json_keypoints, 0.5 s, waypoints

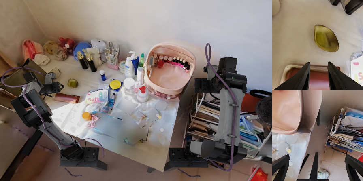R 278 -357 297, 46 0 -89, -2 -100 -1, 90. L 405 488 88, 57 -28 -77, -1 -94 33, 29. Camera -137 -22 972, 50 1 -86, 1 -100 -1
{"right": {"points": [223.5, -357.9, 403.4, 279.7, -302.7, 297.5, 277.3, -412.3, 295.9]}, "left": {"points": [336.9, 521.0, 181.1, 405.1, 464.8, 96.4, 405.8, 511.2, 80.3]}}

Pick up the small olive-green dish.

{"left": {"points": [369.0, 532.4, 143.5, 442.5, 471.1, 67.3, 444.4, 515.7, 48.6]}}
